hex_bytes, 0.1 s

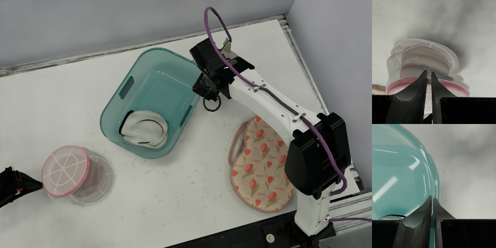R 47 705 355, -9 89 44, 85 30 -43, 3. L -417 701 56, 23 97 -8, -53 20 83, 9. Camera 792, 0 94 33, 100 0 0

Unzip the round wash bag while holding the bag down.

8047B580B84680E7FDFFF7C98707EC82F8529A0FFF
